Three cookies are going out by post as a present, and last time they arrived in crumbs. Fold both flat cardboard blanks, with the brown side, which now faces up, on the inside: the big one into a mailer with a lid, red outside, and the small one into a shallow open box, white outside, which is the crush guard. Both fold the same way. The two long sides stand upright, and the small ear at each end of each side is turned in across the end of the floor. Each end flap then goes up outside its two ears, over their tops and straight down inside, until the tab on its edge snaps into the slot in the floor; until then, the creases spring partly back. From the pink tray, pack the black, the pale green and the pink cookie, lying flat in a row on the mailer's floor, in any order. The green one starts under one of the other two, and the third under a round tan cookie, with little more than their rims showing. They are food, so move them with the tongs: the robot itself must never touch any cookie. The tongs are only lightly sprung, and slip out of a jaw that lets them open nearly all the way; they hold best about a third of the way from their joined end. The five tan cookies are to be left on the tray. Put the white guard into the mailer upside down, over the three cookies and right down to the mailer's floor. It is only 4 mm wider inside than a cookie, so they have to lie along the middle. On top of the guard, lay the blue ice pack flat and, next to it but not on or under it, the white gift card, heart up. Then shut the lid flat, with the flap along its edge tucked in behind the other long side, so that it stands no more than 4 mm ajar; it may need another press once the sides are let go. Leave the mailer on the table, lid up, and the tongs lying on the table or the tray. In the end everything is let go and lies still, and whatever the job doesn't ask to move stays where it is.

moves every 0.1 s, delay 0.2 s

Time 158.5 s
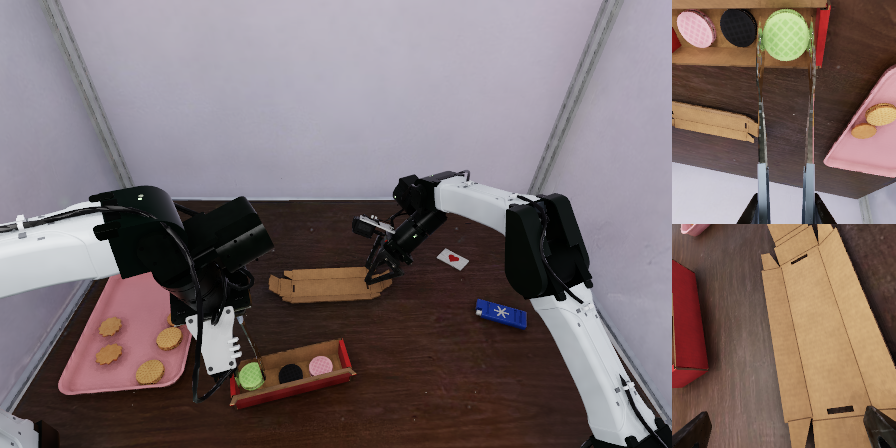C540 R518653389430566472509547588094 L459622342503592539403512478030

L500488503505497496500
L500488503504497496500
L500489502504498496500
L500492502503498497500
L501495502
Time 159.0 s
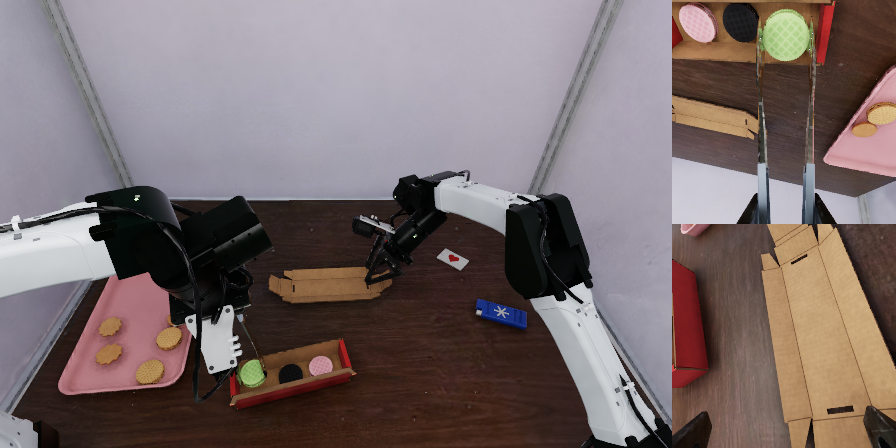C540 R518653389430566472509547588094 L459621342503591541404514476030

L501498501
hold
hold
hold
hold
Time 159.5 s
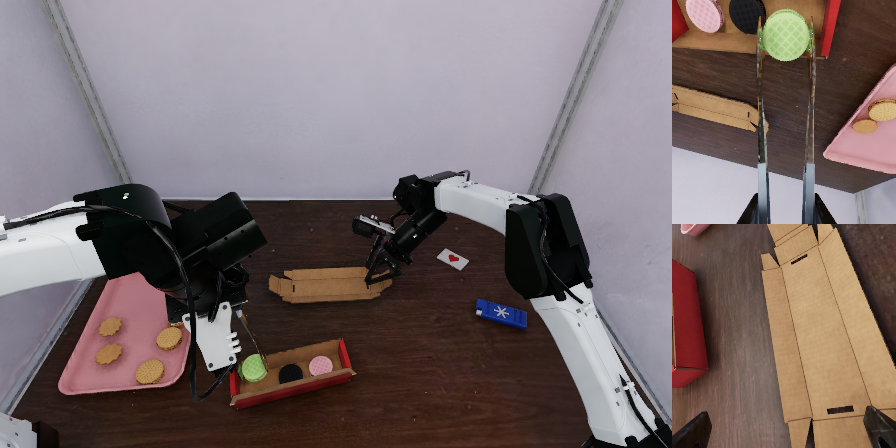C540 R518653389430566472509547588094 L459619342505590543405517475030

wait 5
L504506502498501502500
L506512504497501504500
L509518505496501506500
L509521504495501507500
L508519503496501506500
L505511502497501504500
L504509501498501503500
L504508501498501503500
